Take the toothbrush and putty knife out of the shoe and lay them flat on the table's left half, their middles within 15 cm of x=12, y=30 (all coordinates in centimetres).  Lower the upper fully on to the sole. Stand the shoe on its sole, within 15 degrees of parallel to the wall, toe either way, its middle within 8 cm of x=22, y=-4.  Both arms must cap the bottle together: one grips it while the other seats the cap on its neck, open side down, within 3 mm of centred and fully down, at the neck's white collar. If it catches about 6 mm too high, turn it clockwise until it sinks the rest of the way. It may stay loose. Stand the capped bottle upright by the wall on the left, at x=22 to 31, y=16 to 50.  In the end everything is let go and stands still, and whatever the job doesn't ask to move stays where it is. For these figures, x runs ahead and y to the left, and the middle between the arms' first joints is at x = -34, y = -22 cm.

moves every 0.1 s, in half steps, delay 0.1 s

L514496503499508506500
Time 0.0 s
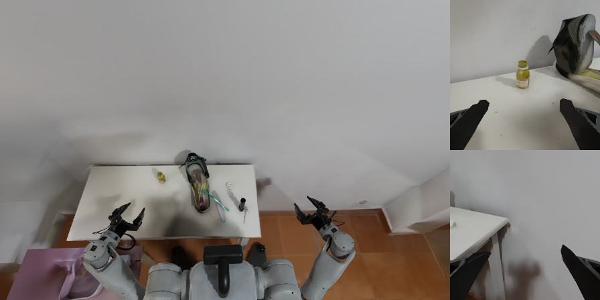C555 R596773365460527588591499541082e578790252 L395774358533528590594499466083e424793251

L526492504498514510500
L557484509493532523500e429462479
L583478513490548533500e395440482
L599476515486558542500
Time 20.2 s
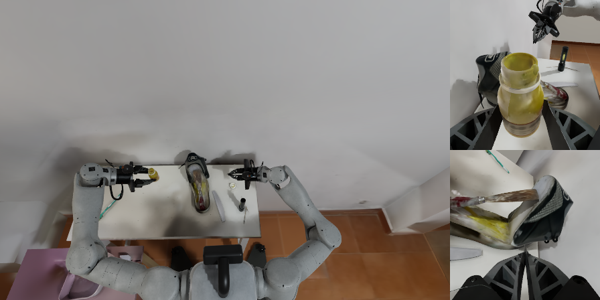C555 R504764395412542523497448585011e603748312 L421745382586544525527501404042e381725289

R518542502448520521514
R524558503442522521521
R526564504440522521514
R536586504454516506521
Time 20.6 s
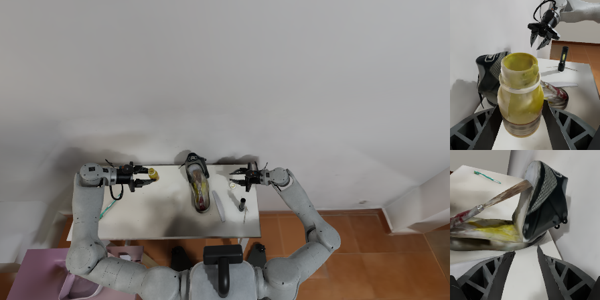C555 R508773395409536520517487598037e602752311 L421745382586544525527501404042e381725289

R540602503469508491514e488528497
R533586501483504486508e490522500
R520556503492502490500
R512526503497500493500
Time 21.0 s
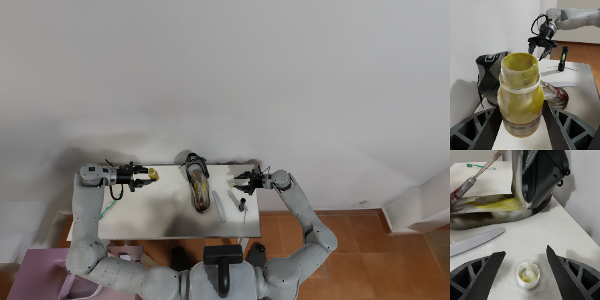C555 R515788396412545518520499598051e601756310 L421745382586544525527501404042e381725289

R504514499
hold
R500504498
R500504498
R500504498
R500504498
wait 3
R491520504
R484538509
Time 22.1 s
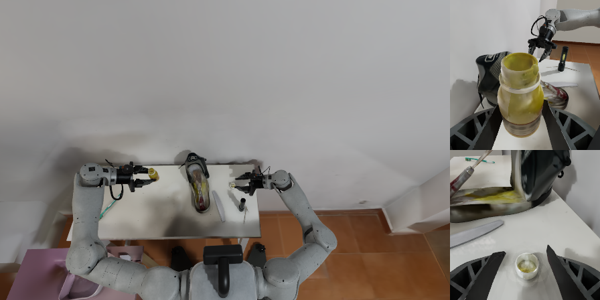C555 R515791396413546518520499598051e600757311 L421745382586544525527501404042e381725289

R478554505498498500496
R482558506
R491542504498500500495
R498524501
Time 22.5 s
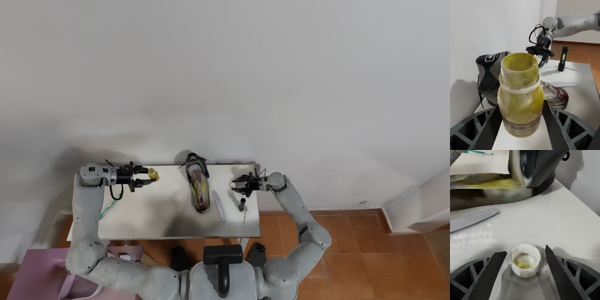C555 R511801397413547516519500598047e597759313 L421745382586544525527501404042e381725289

R500506502500500500460
R498502500500500500460
R500500500500500500468
R500500500500500500470
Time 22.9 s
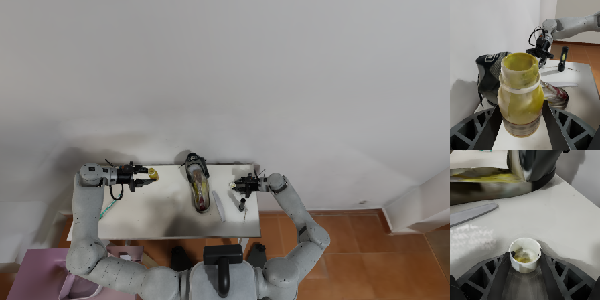C555 R511802397413547517519500598030e596760313 L421745382586544525527501404042e381725289

R500500500500500500470
R500500500500500500470
R500496500
R500494500
R500490500
R500484502
R500486502
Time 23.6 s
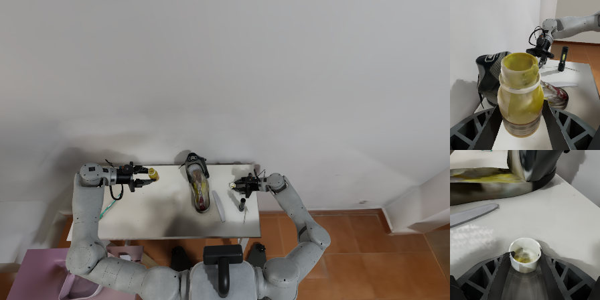C555 R511801397414548517519500598030e597760313 L421745382586544525527501404042e381725289

R498490501
R498494500
R500494502
R500496502
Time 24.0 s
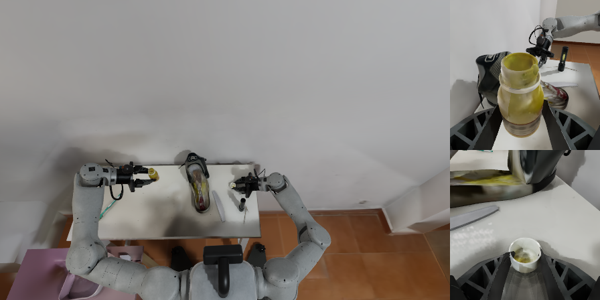C555 R511800397414547517519500598030e597759313 L421745382586544525527501404042e381725289

R500496502
R500496502
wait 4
R498480500 L509500496500504500490
R498460500 L519500490500508500490
R500418500 L539498484500514500490
R500388500 L552498479500516498490
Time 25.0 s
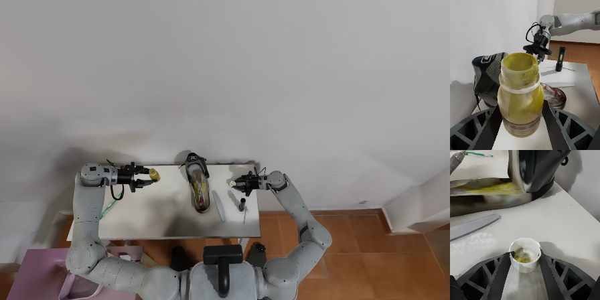C555 R511793397414547516519501598030e599757313 L424744380587544521523501403042e381725289

R497372497525496498490 L565498476501520496490
R492374492547490492490 L568500475501522496490
R486400482569486487490e525490471 L573504476500522498490
R478420480588484485490e525500463 L577504477500522498490
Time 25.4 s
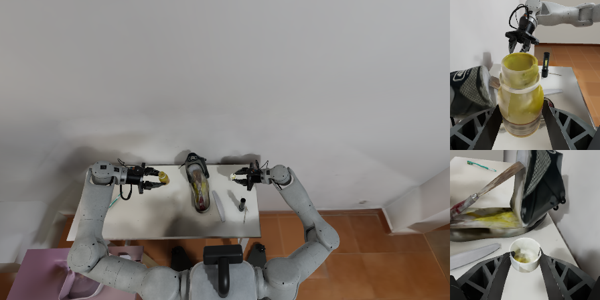C555 R510768397415545526513470595030e603751310 L437744375590542509510501400042e382726291

R476436472590482484490 L579506477501524496490
R478438470588480482490 L577508479501524494490
R476434470590480482490 L577510479501522496490
R474434469590480484490 L577510479501522496490
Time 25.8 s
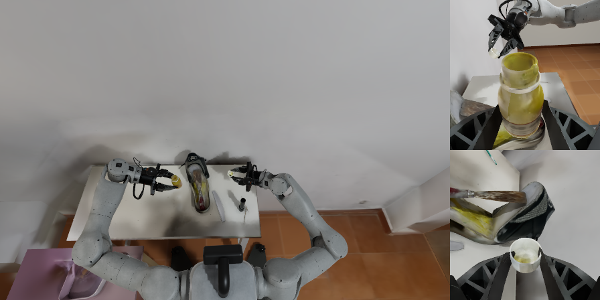C555 R505754392415532542495417555030e608750303 L452745371592539496494502400042e384726296

R471434467588478484490e507508477 L577508479503522497490
R471434465588478484490e502516484 L575508478503522497490
R471430465587478487490 L573508478501522496490
R471432465588478485490 L572508480501520496490
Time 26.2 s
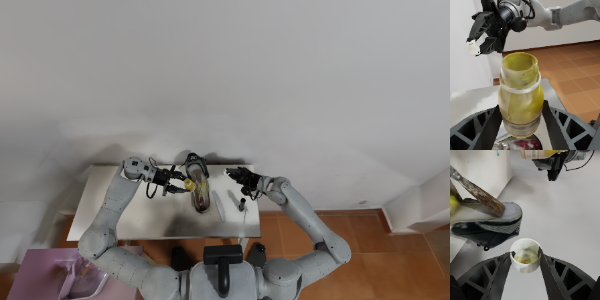C555 R500739386411513544481402490030e609751300 L467746367591537483480504402042e387727303

R469436464589476490490 L566508482501518496490
R466440461587472496490 L559506483501518496490
R461464456577462512490e457560527 L551506485500516498490
R459480454566456524490e437572541 L546506488500514498490
